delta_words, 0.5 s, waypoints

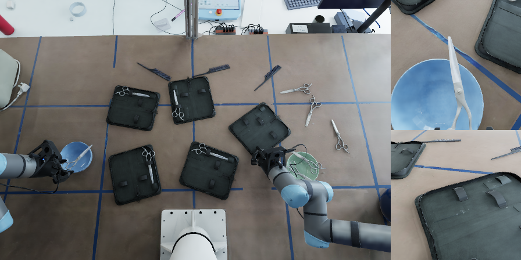R 288 1023 225, -18 70 70, 97 1 24, 0. L -506 943 134, 22 97 13, 63 -4 -77, 56. Camera 1041, 1 96 29, 100 -1 0

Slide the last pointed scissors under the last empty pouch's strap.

R right 1 down 2 near 1 tipaway 0 close 1 L right 50 down 5 away 19 cw 1 close 10
